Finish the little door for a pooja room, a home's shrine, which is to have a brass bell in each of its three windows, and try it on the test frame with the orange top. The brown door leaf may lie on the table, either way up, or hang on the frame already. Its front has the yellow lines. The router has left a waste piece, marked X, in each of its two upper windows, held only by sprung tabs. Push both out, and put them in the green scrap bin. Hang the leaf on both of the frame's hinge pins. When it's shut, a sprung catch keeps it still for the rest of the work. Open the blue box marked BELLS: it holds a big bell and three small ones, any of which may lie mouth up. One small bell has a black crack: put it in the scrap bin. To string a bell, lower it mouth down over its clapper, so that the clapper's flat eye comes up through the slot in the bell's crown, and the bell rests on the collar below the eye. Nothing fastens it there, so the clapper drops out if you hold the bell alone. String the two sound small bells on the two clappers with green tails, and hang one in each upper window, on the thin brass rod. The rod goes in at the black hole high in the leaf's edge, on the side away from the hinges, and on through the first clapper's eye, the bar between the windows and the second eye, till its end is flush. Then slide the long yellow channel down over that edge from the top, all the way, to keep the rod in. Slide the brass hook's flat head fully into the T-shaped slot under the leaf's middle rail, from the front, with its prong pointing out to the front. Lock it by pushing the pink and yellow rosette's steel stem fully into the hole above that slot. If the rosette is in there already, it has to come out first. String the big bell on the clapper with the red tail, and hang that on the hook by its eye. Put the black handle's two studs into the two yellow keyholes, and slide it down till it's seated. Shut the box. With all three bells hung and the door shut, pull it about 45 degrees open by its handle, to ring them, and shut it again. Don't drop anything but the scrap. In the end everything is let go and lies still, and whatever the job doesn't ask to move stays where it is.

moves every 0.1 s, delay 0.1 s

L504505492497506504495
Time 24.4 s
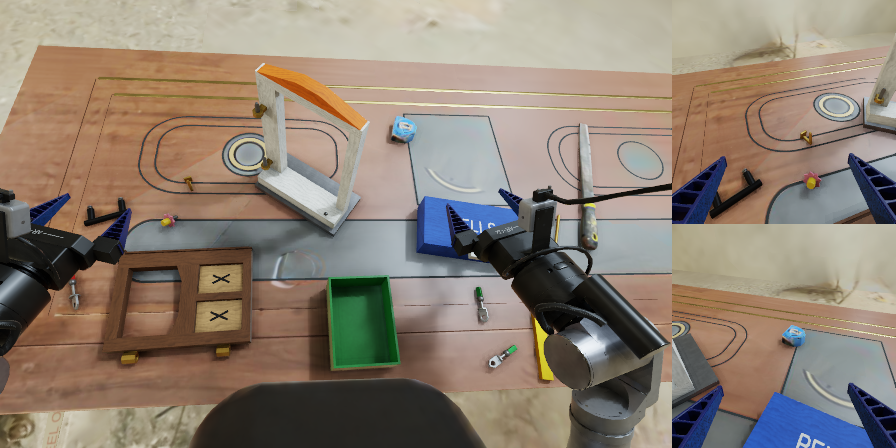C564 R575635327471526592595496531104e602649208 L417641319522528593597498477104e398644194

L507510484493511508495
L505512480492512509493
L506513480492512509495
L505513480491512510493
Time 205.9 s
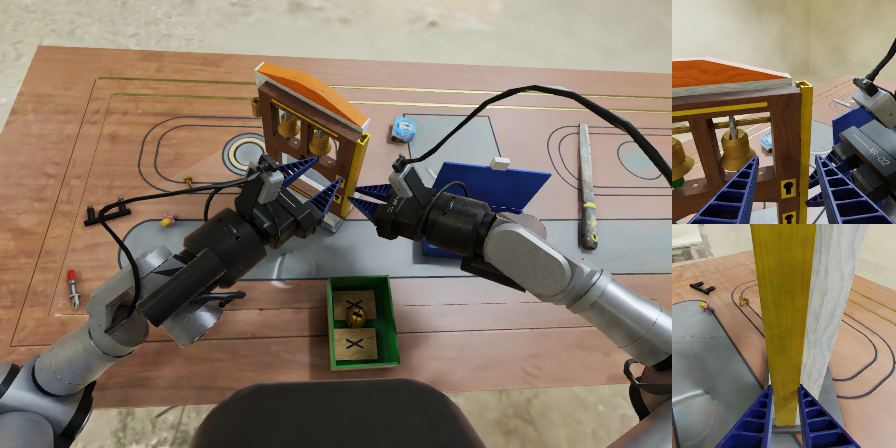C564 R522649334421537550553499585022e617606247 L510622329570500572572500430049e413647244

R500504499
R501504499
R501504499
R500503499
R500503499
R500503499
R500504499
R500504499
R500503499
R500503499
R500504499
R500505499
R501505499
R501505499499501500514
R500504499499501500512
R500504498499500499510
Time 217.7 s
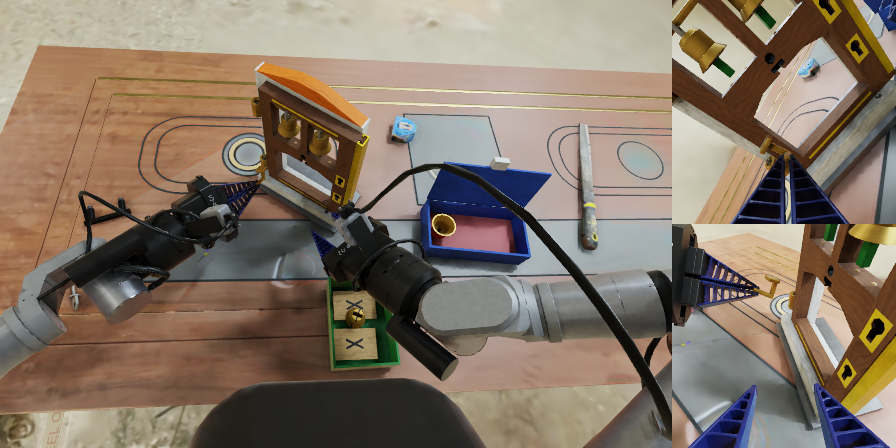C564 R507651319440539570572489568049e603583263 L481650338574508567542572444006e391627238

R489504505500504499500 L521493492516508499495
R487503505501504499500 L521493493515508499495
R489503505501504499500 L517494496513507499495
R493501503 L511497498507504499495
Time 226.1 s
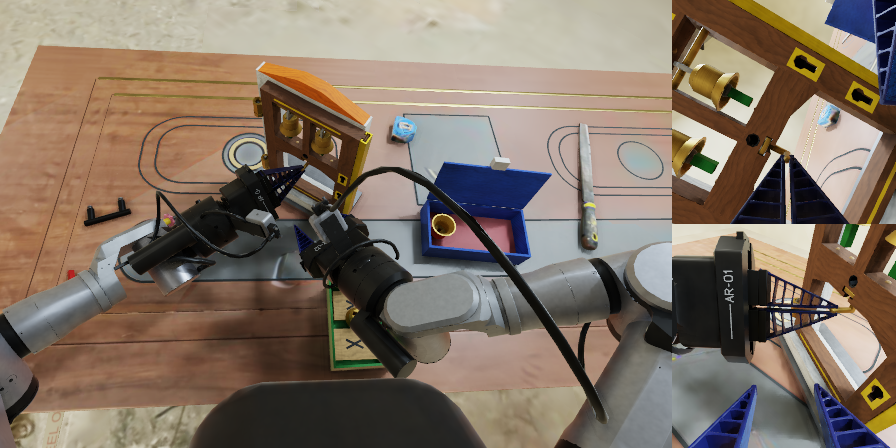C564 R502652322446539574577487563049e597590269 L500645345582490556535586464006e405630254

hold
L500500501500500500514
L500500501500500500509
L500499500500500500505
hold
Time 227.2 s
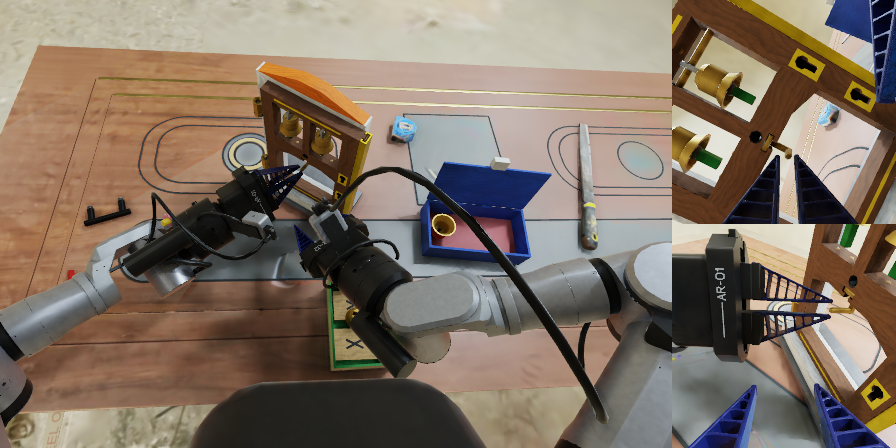C564 R502652322446539574577487563049e597590269 L497646343582490556536586463014e403629251

L479506491492497498500
L473507493486494497500
L469511492484492497500
L471510491484492497500
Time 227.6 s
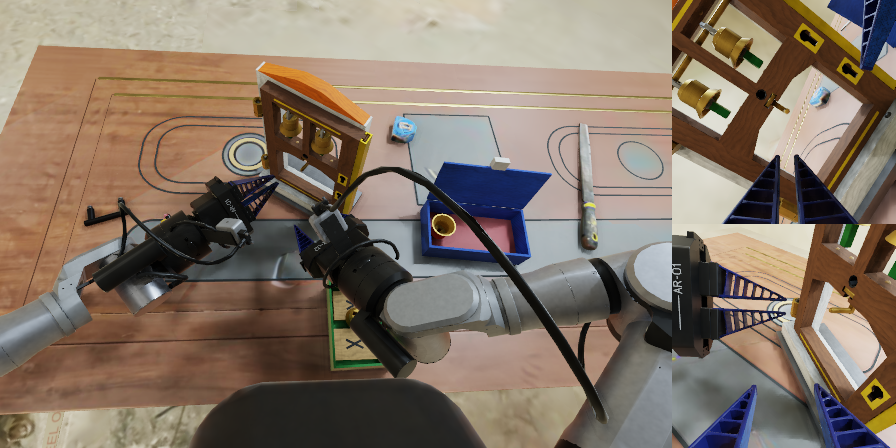C564 R502652322446539574577487563049e597590269 L486649339578497563541579454014e395628243

L469510492484491497506
L469510492484491497506
L469511492483492497506
L468510493484492497500
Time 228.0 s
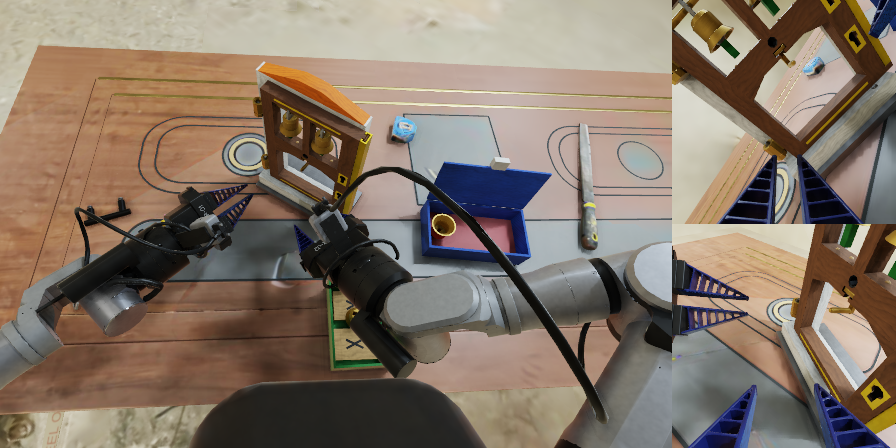C564 R502652322446539574577487563049e597590269 L473655336569511571550564442020e389629232

L468509493484491497500
L469510492483491496500
L469508493484491496500e493494484
L468510493484492497500
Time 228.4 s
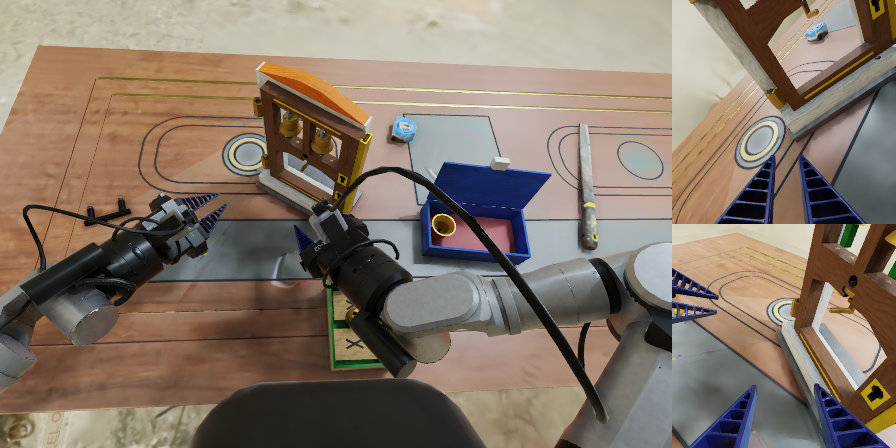C564 R502652322446539574577487563049e597590269 L458660333560528575563542435022e387629222

L468510493485492498506
L468511493484492498506e493488492
L469511492484492497505
L468510494484491497500
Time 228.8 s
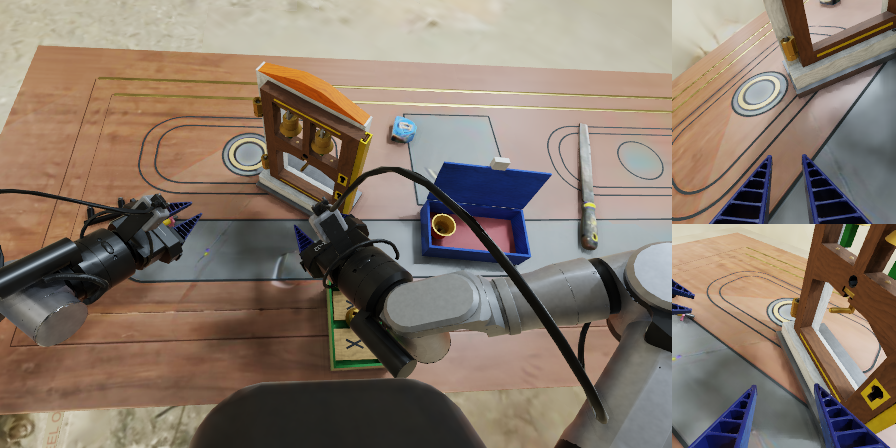C564 R502652322446539574577487563049e597590269 L447664330553542574570527434027e383624219

L480507496490494499500
L483505497492496499500
L481507495490495498500
L478506497491494499500
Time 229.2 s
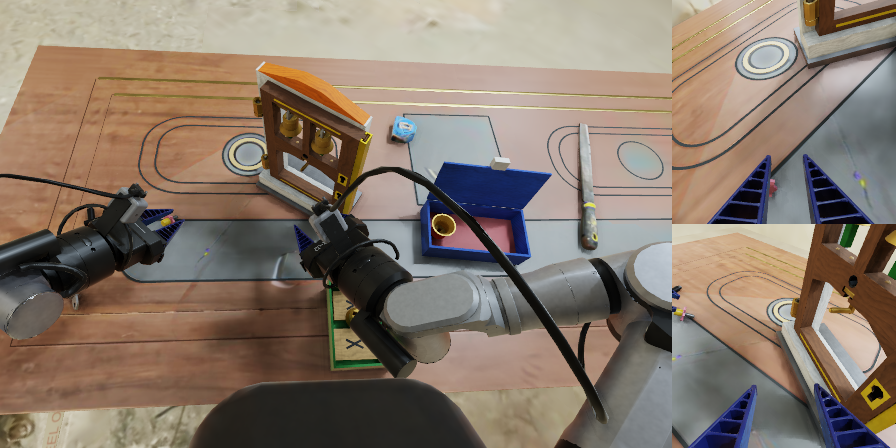C564 R502652322446539574577487563049e597590269 L438668328549552570577513437029e381619218

L488503499495497499500
L490503499495498500505
L490503498495497500505
L490502499495497499500
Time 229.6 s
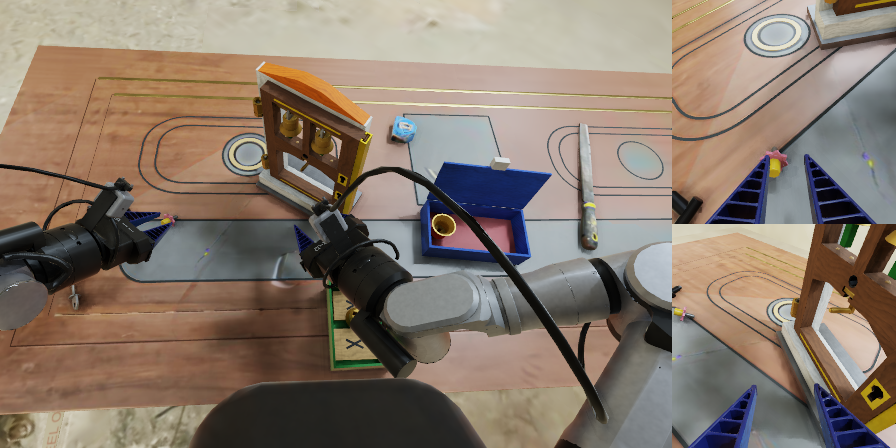C564 R502652322446539574577487563049e597590269 L432669327545559567580506441033e381616219

L491503498496498499500
L492502500497498500500
L493502499497498500500
L493502499496498499500
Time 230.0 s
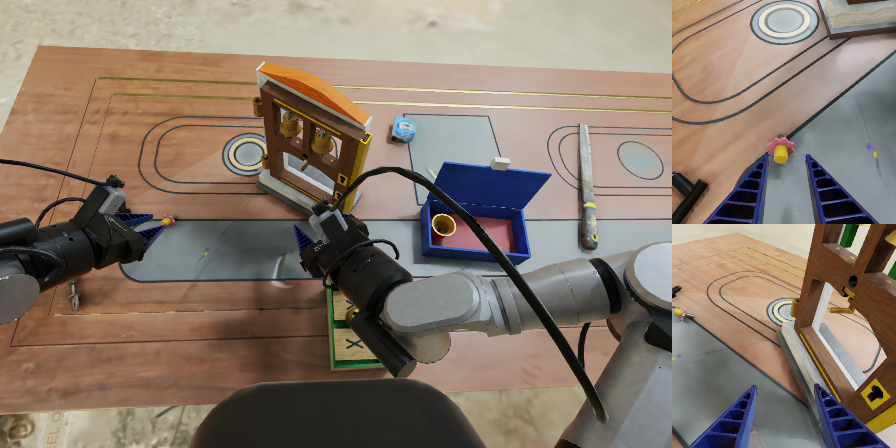C564 R502652322446539574577487563049e597590269 L430671326544562565582502442033e380614219

L493502498496498499500
L495501500
L498500501
hold
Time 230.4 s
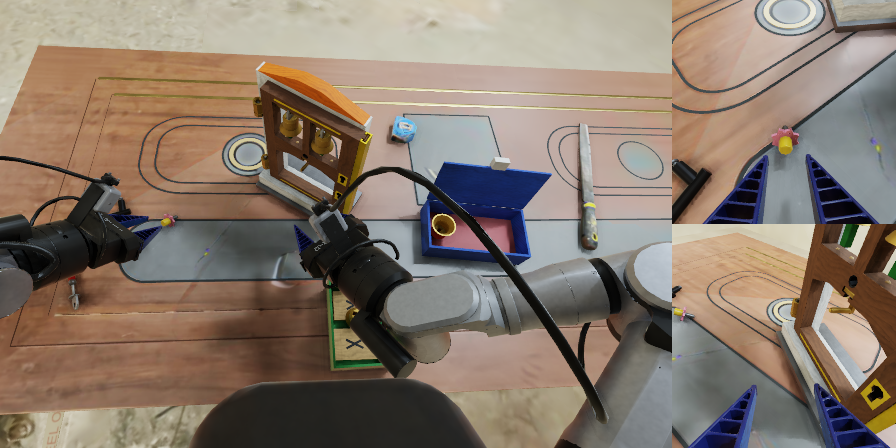C564 R502652322446539574577487563049e597590269 L427671325543564563583499444033e380614219

hold
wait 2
L502506503
L504511505
L504512505
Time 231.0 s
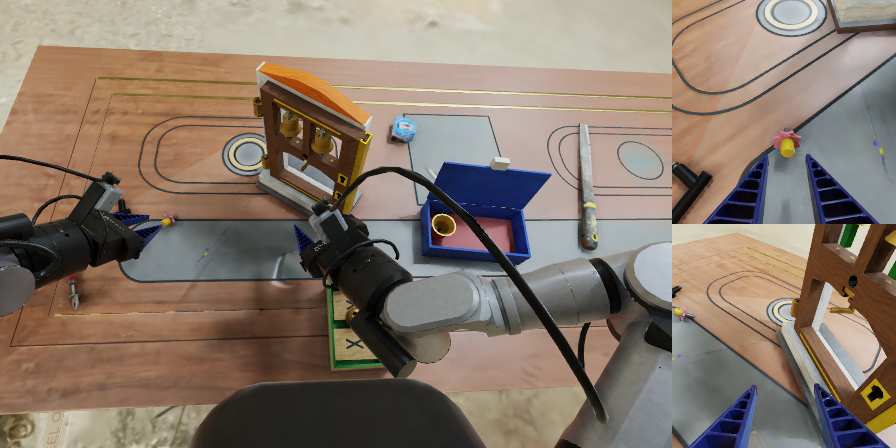C564 R502652322446539574577487563049e597590269 L428673327543564563583499444033e381615220

L503509505
L502506503
L502506502
L502506503
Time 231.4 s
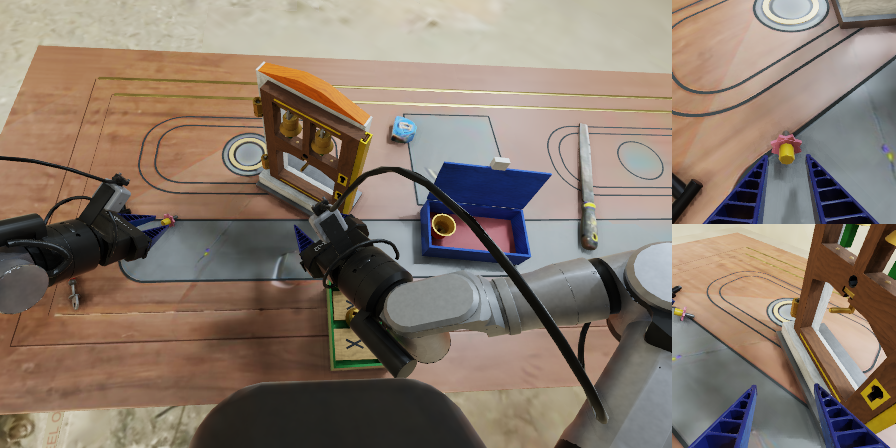C564 R502652322446539574577487563049e597590269 L429676328543564563583499444033e382618222

L502507503
L502507503
L501505502
L500502501501500500466
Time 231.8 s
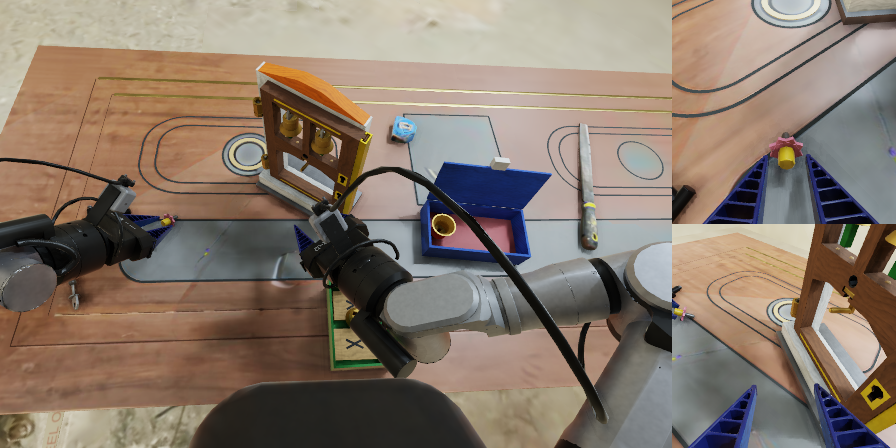C564 R502652322446539574577487563049e597590269 L430678329543564563583499444033e383620223

L500500500501500500466
L500501500500500500480
L500500500500500500487
L500500500500500500487
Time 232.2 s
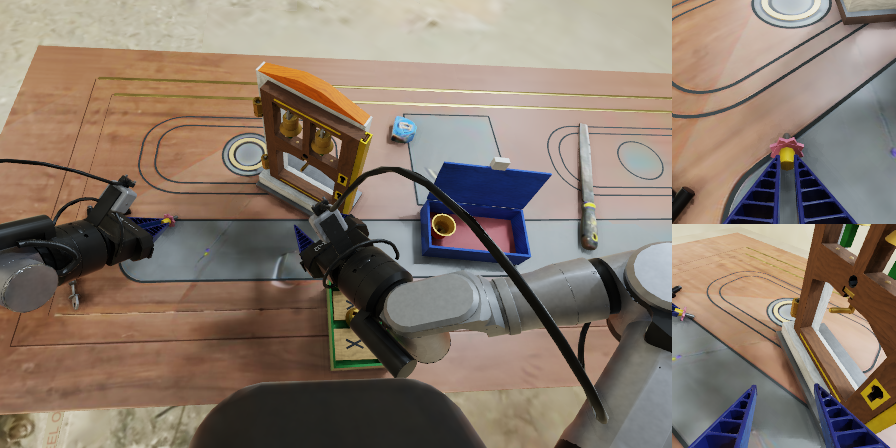C564 R502652322446539574577487563049e597590269 L430679329544564564583499444013e383620223

L500500500500500500487
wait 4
L501487500
L502474500501499499490
L519467503504498495490
L536471502504498491490
L540477501504499490490
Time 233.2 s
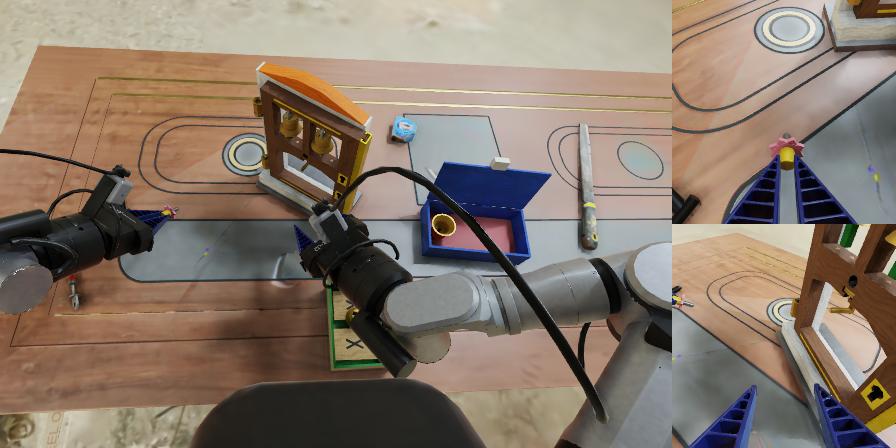C564 R502652322446539574577487563049e597590269 L437668329546559566584495446013e382618223

L535479503505498491490
L533482503505498491490
L534481502504499491490
L533481502504498491490
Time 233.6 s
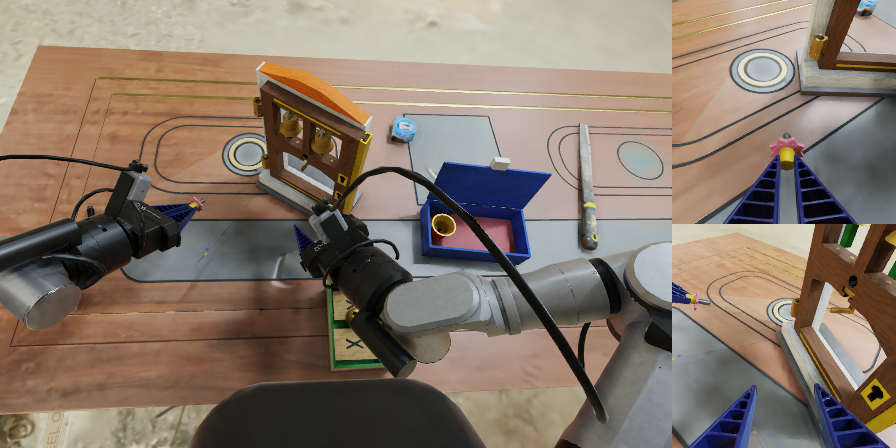C564 R502652322446539574577487563049e597590269 L451661330551549571585487449013e385624224

L533481502505498491490e514527503
L534482501504499491490
L532482502503498491490
L532481503504498491490
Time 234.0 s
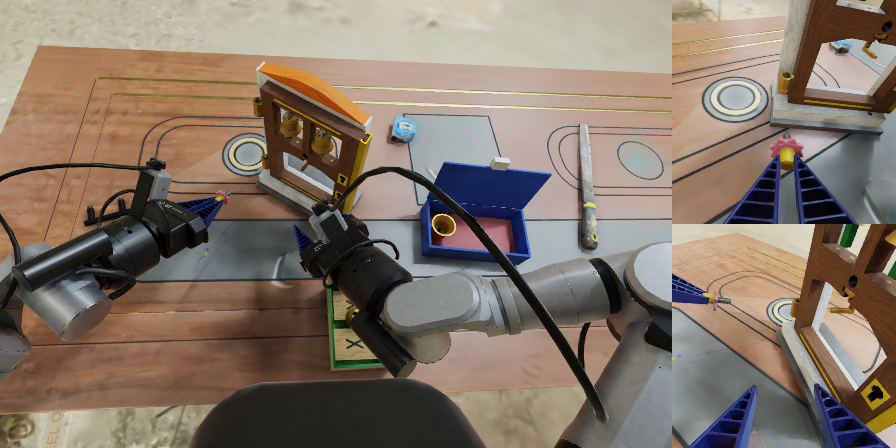C564 R502652322446539574577487563049e597590269 L464654331554538575584479451013e391635225

L533481502504498491490
L533482501504498491490
L534482501504498491490
L533483501504498491490
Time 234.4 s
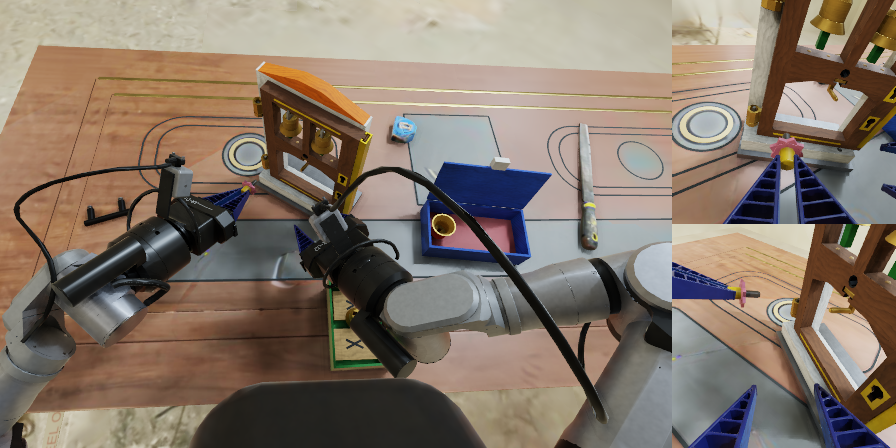C564 R502652322446539574577487563049e597590269 L476647332555528579583472452013e399644228

L531484501504499492490
L526487500503499493490
L520490500502499495490
L516492503501499496490
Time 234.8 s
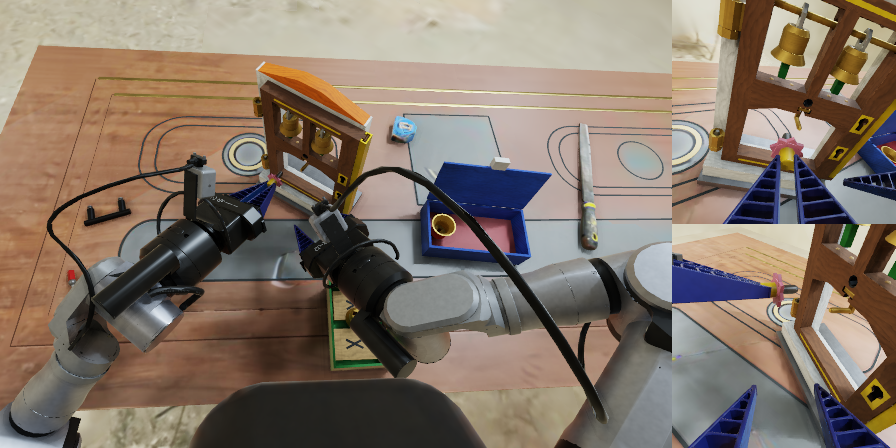C564 R502652322446539574577487563049e597590269 L488641333555517581581465453013e411653230

L513494505
L511496505501500498490
L509497504
L508498504500500498490
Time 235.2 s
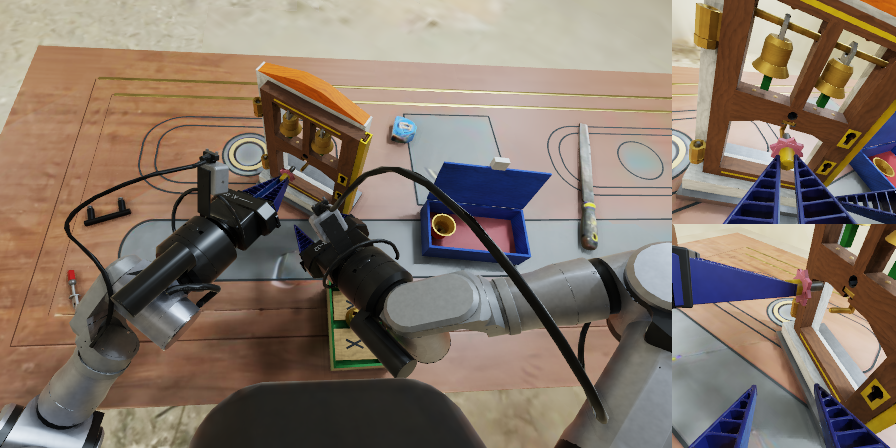C564 R502652322446539574577487563049e597590269 L492639335556515582580463452013e416655232

L507497503e511505502
L506498503501499499490
L504498505
L503500505
